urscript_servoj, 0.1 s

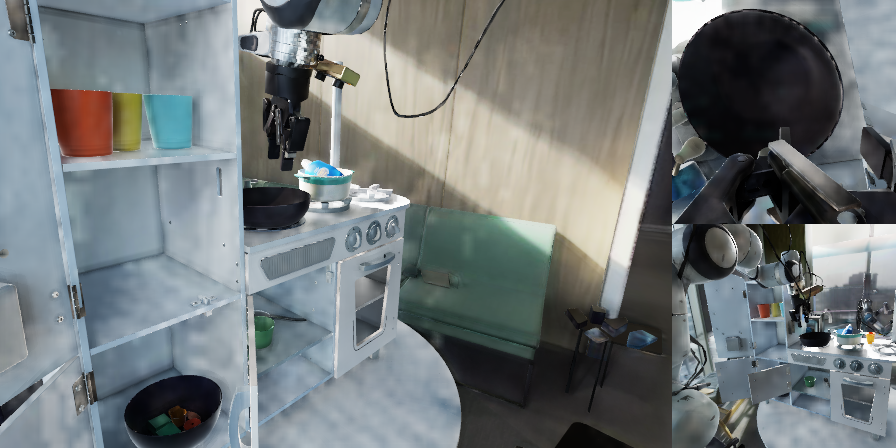R joints 9 7 -2 -96 -3 117 -73, 661 62 584, 23 -5 -97, -96 17 -23, 55. Camera 46 472 672, 72 -64 -27, -66 -75 4
servoj([0.1541, 0.1237, -0.0400, -1.6786, -0.0589, 2.0438, -1.2709])
rq_move(95)

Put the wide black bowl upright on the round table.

servoj([0.1527, 0.1010, -0.0424, -1.7895, -0.0606, 2.1338, -1.2684])
rq_move(94)
